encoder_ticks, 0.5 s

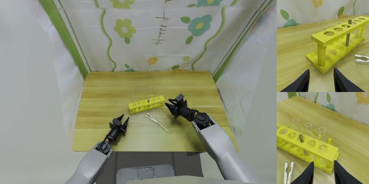R joints 17 -22 10 102 -7 -13 24, 491 -146 140, 72 56 -41, 61 -79 0, 29. L joints -15 30 -29 -90 18 -16 4, 444 114 70, 83 -53 -20, -54 -84 0, 35. Torso joints -160. Base. Head -5 60. Camera 163 54 866, 49 -4 -87, -8 -100 0
2240,1802,2165,3207,1965,1901,2321,29,1873,2384,1718,1024,2252,1865,2090,35,-160,0,0,2048,1995,2734

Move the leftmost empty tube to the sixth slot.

2251,1797,2159,3217,1962,1901,2322,30,1861,2393,1722,1010,2254,1867,2087,36,-160,0,0,2048,1995,2734
